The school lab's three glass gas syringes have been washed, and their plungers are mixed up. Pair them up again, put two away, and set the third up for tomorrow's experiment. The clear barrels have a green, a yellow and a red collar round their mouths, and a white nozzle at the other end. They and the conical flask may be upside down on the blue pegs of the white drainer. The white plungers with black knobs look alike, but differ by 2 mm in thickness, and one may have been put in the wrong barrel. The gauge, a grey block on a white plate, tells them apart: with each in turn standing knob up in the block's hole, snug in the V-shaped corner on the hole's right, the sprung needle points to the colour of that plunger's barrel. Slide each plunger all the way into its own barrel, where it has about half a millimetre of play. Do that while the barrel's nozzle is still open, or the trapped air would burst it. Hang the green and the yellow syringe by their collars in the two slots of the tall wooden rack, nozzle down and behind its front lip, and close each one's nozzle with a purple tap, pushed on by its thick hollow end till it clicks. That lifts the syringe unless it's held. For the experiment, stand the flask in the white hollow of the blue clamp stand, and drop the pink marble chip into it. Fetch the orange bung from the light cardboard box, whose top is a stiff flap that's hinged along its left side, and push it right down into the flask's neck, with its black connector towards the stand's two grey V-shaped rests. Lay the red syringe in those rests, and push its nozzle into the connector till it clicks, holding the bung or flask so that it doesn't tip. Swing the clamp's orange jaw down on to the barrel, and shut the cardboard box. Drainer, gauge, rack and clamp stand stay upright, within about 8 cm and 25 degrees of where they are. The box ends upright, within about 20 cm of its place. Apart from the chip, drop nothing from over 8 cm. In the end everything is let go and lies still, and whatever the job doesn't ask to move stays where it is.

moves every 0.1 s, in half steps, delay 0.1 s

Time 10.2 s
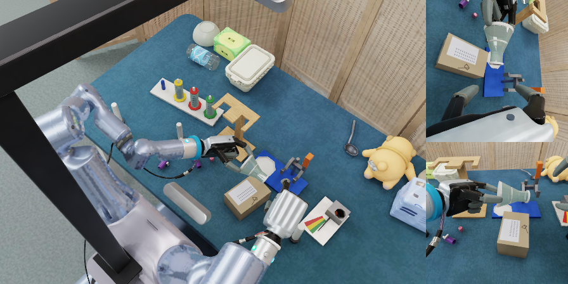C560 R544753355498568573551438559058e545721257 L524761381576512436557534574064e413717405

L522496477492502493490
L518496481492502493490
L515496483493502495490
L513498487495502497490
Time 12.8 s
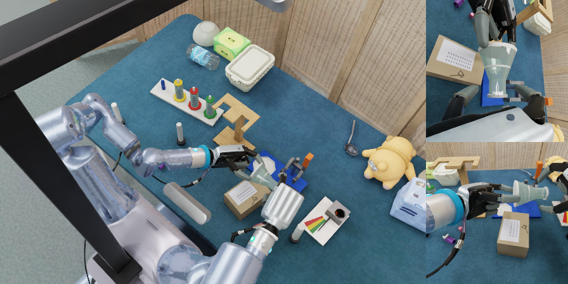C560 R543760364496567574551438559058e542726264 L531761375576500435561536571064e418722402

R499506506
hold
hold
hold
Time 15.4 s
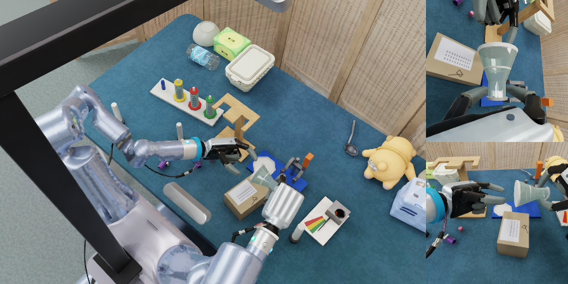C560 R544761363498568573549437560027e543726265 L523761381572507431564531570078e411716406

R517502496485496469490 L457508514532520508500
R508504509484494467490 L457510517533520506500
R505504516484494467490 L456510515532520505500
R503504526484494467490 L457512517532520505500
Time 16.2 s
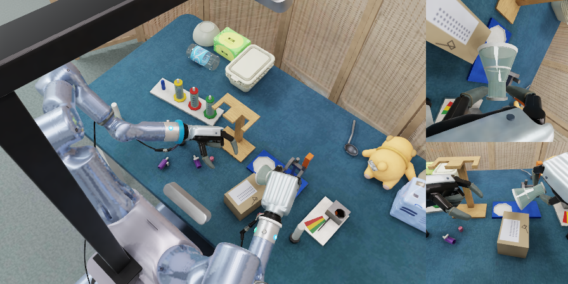C560 R548763370529577557514438577027e549723270 L507764388550546427581505558078e402701413

R494508546482496471490 L471518521533520506500
R493508549480494469490 L475518523535518508500
R491510549482494471490 L478520520533518509500
R489512550482494471490 L484520521532518508500
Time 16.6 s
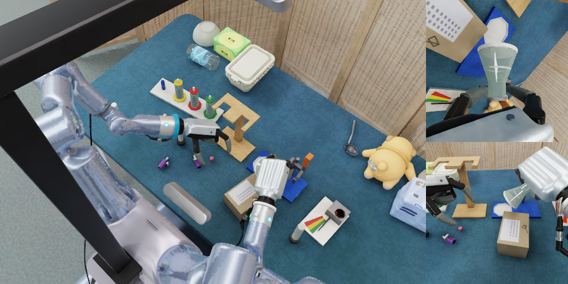C560 R547764379546575547498448585027e549723277 L502768392537566435588496547078e401695415

R489512550479494471490 L485522523532518508500
R491512549479494471490 L488522523533518509500
R489514547480494472490 L490524523533518509500
R490516542480494472490e500490554 L495524522530518509500
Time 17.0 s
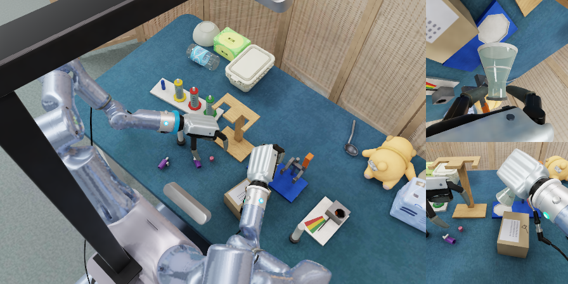C560 R545767389561569538484463592027e549723286 L499772397525582449594492533078e403691417

R490516539479494474490e500486554 L496526521532518510500
R492518535477494472490 L498526520532518510500
R491520530479492474490 L499528518530516509500
R494522521480492472490 L501530517530518509500
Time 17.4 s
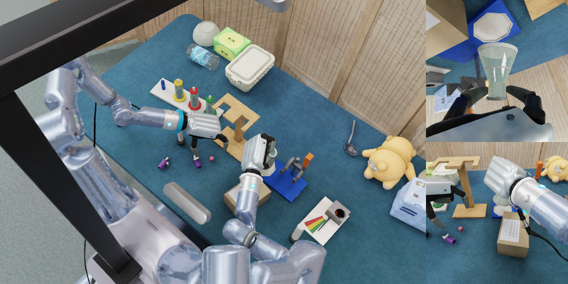C560 R544770396574560531474483595027e549721296 L498777402514594468598492519078e408690418

R497522515479492471490 L503530510529518510500
R498532510486494483490 L503526507526516510500
R497536505493498495490e486502524 L501522502519512508500
R498532501495498494490e486502521 L501520502515510506500
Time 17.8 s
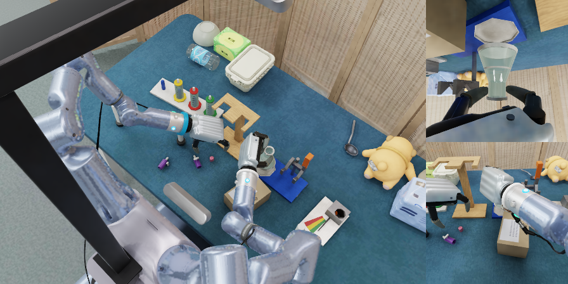C560 R543775399581552528469498595027e547720301 L499783406505599488600496505078e412690419

R498520501 L502514499508506504500
R500510500 L502514499507504502500
L500518497505504503500
L499516496504502502500
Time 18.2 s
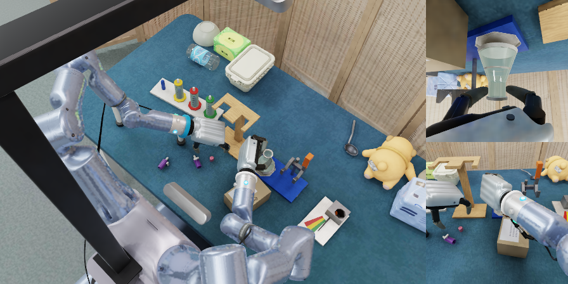C560 R543779399582551528468500595028e545721303 L499785406502600495600498500078e415691419

L500514497504504502500
L500516497504502502500
Re500492513 L500516497505504503500
Re501490514 L501512494
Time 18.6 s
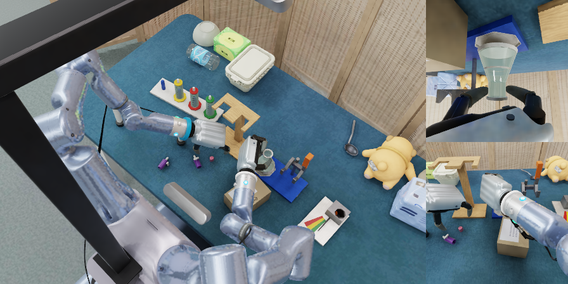C560 R543779399582550528468500595027e545721303 L499788407501600499600499498078e416693419

R504498499 L500506497
R504500499 L499504496
L499504496
L499504496
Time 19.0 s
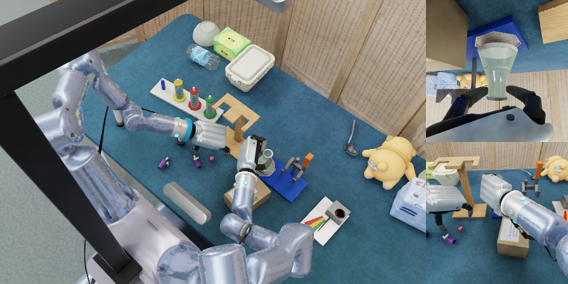C560 R543779399582550528468500595028e545720304 L499789407500600500600500498078e417693419

L499502496
hold
hold
hold
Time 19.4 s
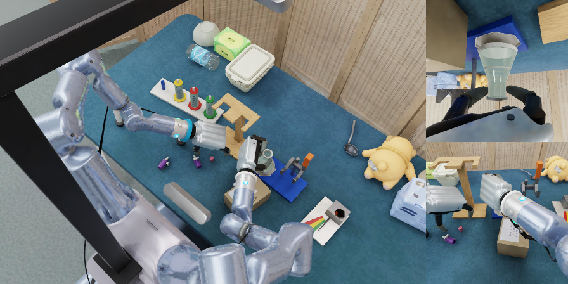C560 R543779399582550528468500595028e545720305 L499789406500600500600500497078e417694418

hold
R500508500 L499514498500500500460
R500514500500500503490 L499526498502500499460
R496514501 L497526500500500500473
R494512499 L500520500500500500490
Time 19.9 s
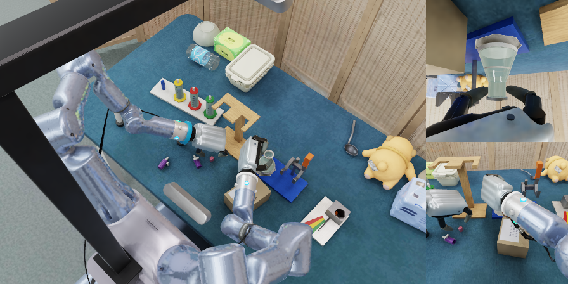C560 R544780399582551527469499595028e545720305 L499793406500600500600500497040e417696418

R494512499 L501516502
R494510499 L500516500
R496508501 L500514503
R497508500e497496513 L500508503
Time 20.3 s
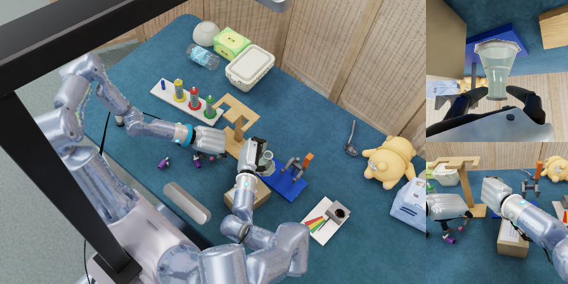C560 R544782399582551528468499595028e544721305 L499796406500600500600500497033e418699417

R496506498e497494513 L500508500
R496504498 L500510500
L500510500
L501504502
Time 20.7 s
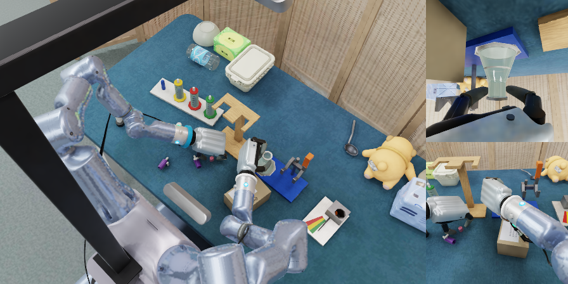C560 R543783399581551528468499595028e543720307 L499798406500600500600500497033e419700416

hold
hold
hold
R500502500500500500535 L498500501500498500470
R500502500500500500535 L500500500500498500470
